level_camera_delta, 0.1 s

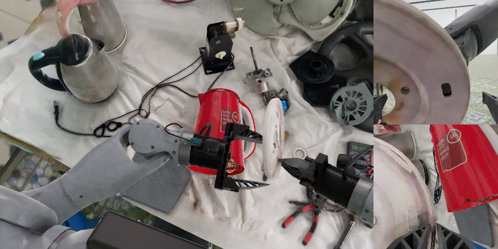R 218 671 132, -71 51 48, 32 85 -41, 5. L 164 610 117, 97 -14 -21, -21 0 -98, 83. Camera 942, 0 95 31, 100 0 0

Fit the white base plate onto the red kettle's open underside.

R500500500500500500495 L504500501500500500496
